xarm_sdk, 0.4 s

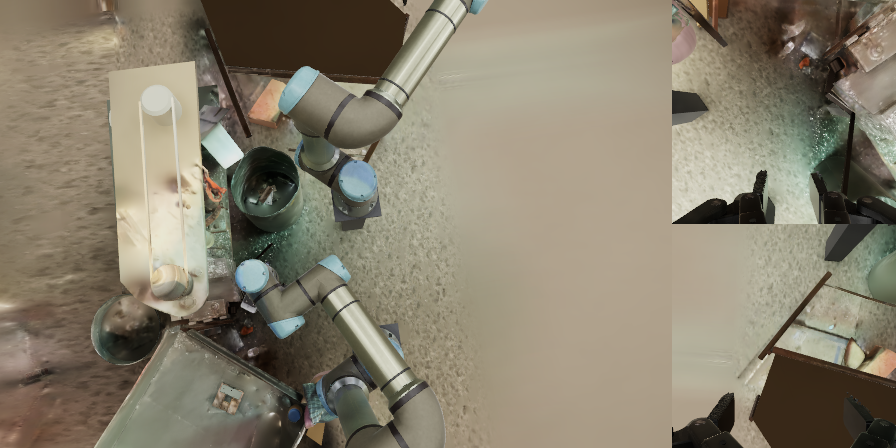R -231 -714 861, 0 0 -100, 100 6 0, 88. L 292 4 682, 0 0 -100, 84 -55 0, 37. Camera 112 84 2060, -2 -16 -99, -99 13 0
right.set_servo_cartesian([-230.9, -714.4, 861.2, 180.0, 0.0, 93.5])
right.set_gripper_position(849)
left.set_servo_cartesian([291.7, 3.7, 681.7, 180.0, -0.1, 56.9])
left.set_gripper_position(360)

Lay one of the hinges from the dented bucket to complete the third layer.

right.set_servo_cartesian([-351.1, -630.0, 852.1, 180.1, 0.0, 80.3])
right.set_gripper_position(850)
left.set_servo_cartesian([262.6, -103.3, 686.7, 180.0, -0.1, 81.7])
left.set_gripper_position(356)
